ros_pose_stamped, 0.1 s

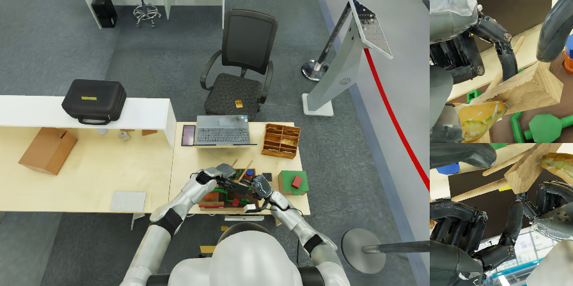R 403 -98 193, 40 75 -52, 50 30 81, 40, tips 26 105 128, 18 151 137, 2 107 74, -20 110 78, -39 109 74. L 433 -47 165, -24 -11 -96, -87 47 16, 15, tips 56 -117 111, 56 -139 128, 28 -105 68, 7 -114 72, -12 -119 68. Camera 79 48 1291, 46 -1 -89, -4 -100 -1
right_pose: {position: {x: 0.4034, y: -0.0976, z: 0.1929}, orientation: {x: 0.335, y: 0.805, z: 0.486, w: 0.045}}
right_gripper: {position: 0.0403}
right_thumb: {thumb_x: 0.0257, thumb_y: 0.1048, thumb_z: 0.1281}
right_index: {index_x: 0.0182, index_y: 0.1510, index_z: 0.1369}
right_middle: {middle_x: 0.0020, middle_y: 0.1070, middle_z: 0.0741}
right_ring: {ring_x: -0.0195, ring_y: 0.1099, ring_z: 0.0777}
right_little: {little_x: -0.0394, little_y: 0.1085, little_z: 0.0741}
left_pose: {position: {x: 0.4331, y: -0.0467, z: 0.1646}, orientation: {x: 0.513, y: -0.848, z: -0.014, w: 0.132}}
left_gripper: {position: 0.0152}
left_thumb: {thumb_x: 0.0558, thumb_y: -0.1167, thumb_z: 0.1112}
left_index: {index_x: 0.0559, index_y: -0.1392, index_z: 0.1275}
left_middle: {middle_x: 0.0284, middle_y: -0.1051, middle_z: 0.0677}
left_ring: {ring_x: 0.0073, ring_y: -0.1143, ring_z: 0.0719}
left_little: {little_x: -0.0125, little_y: -0.1195, little_z: 0.0681}

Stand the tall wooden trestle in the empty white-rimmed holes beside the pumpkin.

right_pose: {position: {x: 0.4042, y: -0.0968, z: 0.1931}, orientation: {x: 0.335, y: 0.803, z: 0.490, w: 0.053}}
right_gripper: {position: 0.0450}
right_thumb: {thumb_x: 0.0258, thumb_y: 0.1050, thumb_z: 0.1280}
right_index: {index_x: 0.0182, index_y: 0.1506, index_z: 0.1368}
right_middle: {middle_x: 0.0020, middle_y: 0.1070, middle_z: 0.0740}
right_ring: {ring_x: -0.0195, ring_y: 0.1099, ring_z: 0.0776}
left_pose: {position: {x: 0.4309, y: -0.0503, z: 0.1618}, orientation: {x: 0.509, y: -0.850, z: -0.006, w: 0.134}}
left_gripper: {position: 0.0000}
left_thumb: {thumb_x: 0.0558, thumb_y: -0.1166, thumb_z: 0.1113}
left_index: {index_x: 0.0558, index_y: -0.1391, index_z: 0.1275}
